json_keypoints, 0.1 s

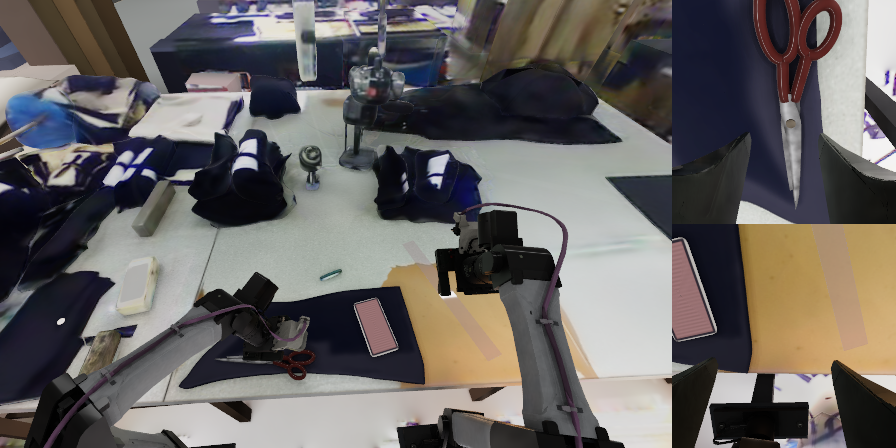R 272 -355 260, 50 -3 -86, -4 -100 2, 86. L 221 114 107, -5 -38 -92, -98 17 -2, 50. Camera -48 -41 853, 68 -5 -73, -8 -100 -1
{"right": {"points": [211.8, -351.4, 363.4, 274.0, -302.0, 258.9, 270.1, -408.3, 260.5]}, "left": {"points": [226.6, 159.9, 218.1, 186.4, 120.0, 106.6, 255.8, 107.8, 108.2]}}

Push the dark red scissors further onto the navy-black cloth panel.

{"right": {"points": [210.5, -351.2, 361.7, 271.7, -298.7, 258.0, 269.8, -405.7, 257.9]}, "left": {"points": [223.4, 156.1, 212.1, 179.8, 115.3, 102.3, 248.6, 100.8, 102.8]}}
